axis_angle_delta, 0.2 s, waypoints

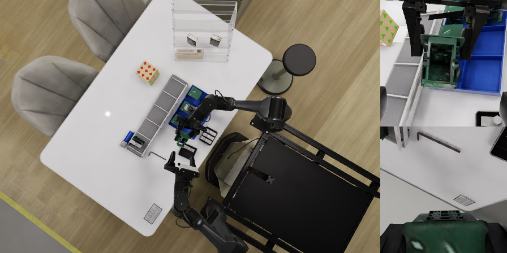R 362 30 183, 11 80 -59, -88 -20 -43, 50. L 304 122 250, 43 -69 -58, -89 -21 -41, 79. Camera 326 31 1187, 3 -4 -100, -83 -56 0

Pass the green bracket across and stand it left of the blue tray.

right position: -0.4 0.7 2.4; rotation: 0.99 0.00 -0.12 4.6; gripper: 3.5
left position: -0.3 -0.7 0.0; rotation: -0.71 0.67 -0.22 3.8; gripper: 8.0
